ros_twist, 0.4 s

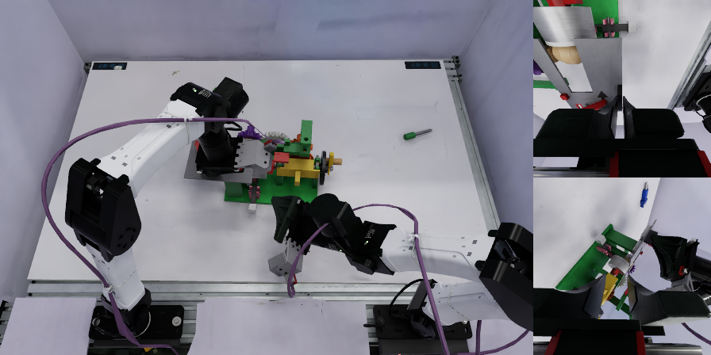R 225 -5 129, 40 76 -50, 11 51 86, 39. L 302 143 146, -3 -12 -99, -99 10 1, 8. Camera -155 3 955, 48 2 -88, 0 -100 -2

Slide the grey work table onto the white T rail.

right_twist: {linear: {x: 0.000, y: 0.000, z: 0.000}, angular: {x: 0.00, y: 0.00, z: 0.00}}
right_gripper: {position: 0.040}
left_twist: {linear: {x: -0.001, y: 0.000, z: 0.001}, angular: {x: 0.00, y: 0.00, z: 0.00}}
left_gripper: {position: 0.000}
